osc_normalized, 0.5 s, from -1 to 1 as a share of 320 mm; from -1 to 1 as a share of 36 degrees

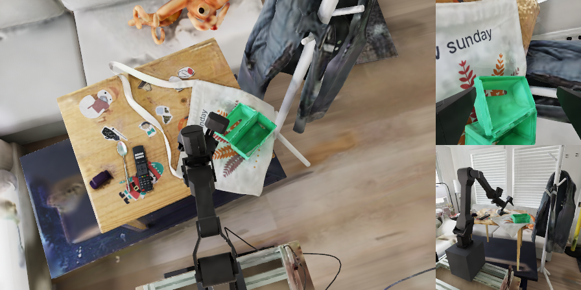R 468 -103 100, 68 -45 -58, 37 -47 80, 83. Camera 113 -19 1105, 29 -7 -96, -26 -96 0

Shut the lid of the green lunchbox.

[0.022, -0.015, -0.058, 0.000, 0.000, 0.000, -0.92]
